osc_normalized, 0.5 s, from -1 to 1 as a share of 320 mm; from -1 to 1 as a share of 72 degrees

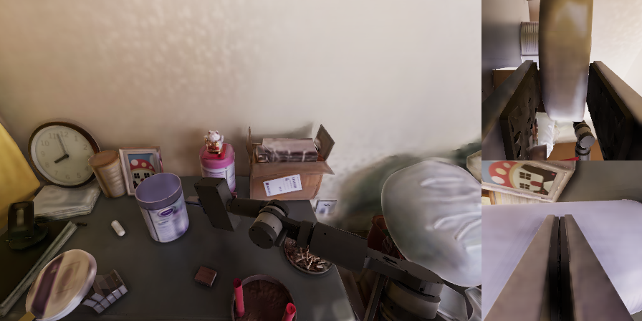R 626 158 101, 46 82 -34, -17 -29 -94, 0. L 312 427 63, 89 -43 12, -10 7 99, 25. Base. Camera 145 0 583, 83 0 -56, 0 -100 0

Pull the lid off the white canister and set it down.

[0.000, 0.000, 0.000, 0.000, 0.000, 0.000, 1.00, -0.093, 0.005, -0.110, 0.062, 0.080, 0.004, 1.00, 0.000, 0.000, 0.001]
